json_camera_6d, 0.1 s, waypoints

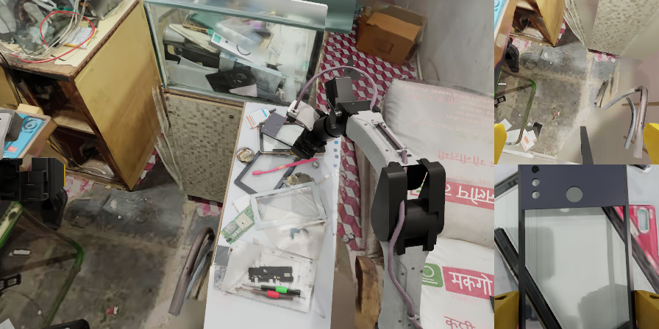R 154 -76 928, -41 13 90, 52 -78 35, 75. L -370 15 553, -1 -5 100, 100 1 2, 94. Camera 839, 2 -45 -89
{"right": {"position": [0.154, -0.076, 0.928], "rotation": [-0.749, -0.611, -0.256, 0.517, -0.781, 0.350], "gripper": 0.075}, "left": {"position": [-0.370, 0.015, 0.553], "rotation": [0.014, -0.999, -0.047, 1.000, 0.014, 0.015], "gripper": 0.094}}

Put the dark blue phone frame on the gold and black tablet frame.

{"right": {"position": [0.154, -0.071, 0.939], "rotation": [-0.753, -0.608, -0.252, 0.514, -0.782, 0.352], "gripper": 0.069}, "left": {"position": [-0.369, 0.015, 0.553], "rotation": [0.014, -0.999, -0.048, 1.000, 0.014, 0.015], "gripper": 0.094}}
